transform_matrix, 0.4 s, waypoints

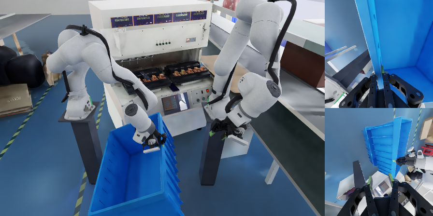R -451 -352 158, 25 41 -88, -4 91 42, 58. L -322 -86 -37, 21 -41 -89, -4 91 -42, 15. Camera -1183 -102 800, 83 1 -55, 1 -100 0
right matrix: -0.968 -0.035 0.247 -0.451 0.072 0.908 0.413 -0.352 -0.238 0.418 -0.877 0.158; gripper: 0.058
left matrix: -0.977 -0.040 0.211 -0.322 -0.125 0.905 -0.406 -0.086 -0.174 -0.423 -0.889 -0.037; gripper: 0.015

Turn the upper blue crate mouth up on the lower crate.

right matrix: -0.969 -0.034 0.245 -0.451 0.073 0.908 0.412 -0.352 -0.237 0.417 -0.877 0.158; gripper: 0.057
left matrix: -0.997 -0.047 -0.054 -0.316 -0.035 0.978 -0.206 -0.195 0.063 -0.204 -0.977 -0.130; gripper: 0.000
